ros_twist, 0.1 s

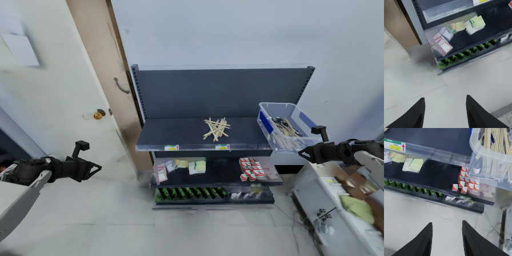R 575 -426 218, 65 18 -74, 27 -96 0, 32. L 523 477 183, 62 -26 -75, -38 -92 0, 44. Base. Camera 154 62 707, 77 0 -64, 0 -100 0

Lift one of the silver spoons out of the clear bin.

right_twist: {linear: {x: 0.000, y: 0.000, z: 0.000}, angular: {x: 0.00, y: 0.00, z: 0.00}}
right_gripper: {position: 0.032}
left_twist: {linear: {x: 0.000, y: 0.000, z: 0.000}, angular: {x: 0.00, y: 0.00, z: 0.00}}
left_gripper: {position: 0.044}
cmd_vel: {linear: {x: 0.051, y: -0.006}, angular: {z: 0.00}}
